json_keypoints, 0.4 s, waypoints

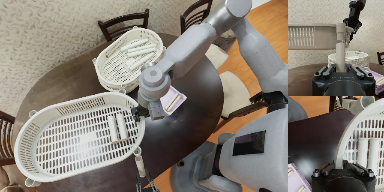R 477 14 366, 16 19 -97, 79 57 24, 11. L 396 181 324, 60 -80 -5, -80 -60 -1, 26. Camera 368 218 1107, 15 -40 -90, -93 -36 0
{"right": {"points": [456.9, -8.1, 482.6, 464.3, 5.4, 362.6, 489.1, 23.3, 370.2]}, "left": {"points": [324.3, 276.5, 329.3, 378.1, 167.0, 323.3, 414.8, 194.6, 323.9]}}

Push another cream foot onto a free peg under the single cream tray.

{"right": {"points": [457.0, -8.1, 482.6, 468.9, 8.7, 363.9, 484.6, 20.0, 368.8]}, "left": {"points": [328.7, 268.1, 347.2, 392.9, 166.6, 339.2, 408.9, 178.6, 339.6]}}
